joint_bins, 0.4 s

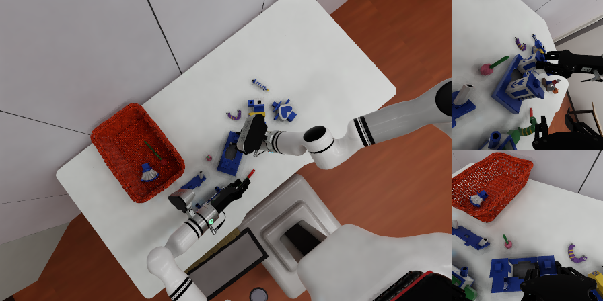R joints 76 92 13 78 51 -35 246, 442 -16 81, 43 29 -85, 55 -84 -1, 32. L joints -22 -110 -103 -57 -81 90 207, 322 64 95, 5 -86 -50, -30 -49 82, 38. Camera 381 80 825, 8 -6 -100, -61 -79 0

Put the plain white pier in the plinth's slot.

129 128 127 127 132 130 124 204 128 128 128 128 128 128 128 162
